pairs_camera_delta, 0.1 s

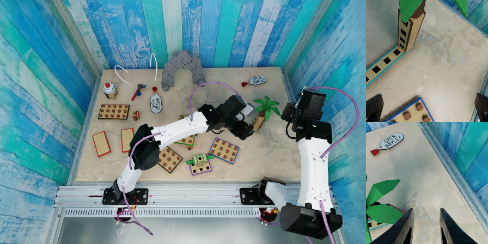R 440 -46 786, 36 -27 89, 90 36 -25, 23. L 259 20 857, 70 19 69, 50 55 -66, 90. Camera 943, -2 -49 -87

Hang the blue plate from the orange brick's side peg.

R: position x=+10 y=-9 z=-2 rotation rx=+2.2 ry=+2.3 rz=+1.1 grip=-1 | L: position x=-22 y=+20 z=+3 rotation rx=-1.9 ry=-13.5 rz=-7.3 grip=+1
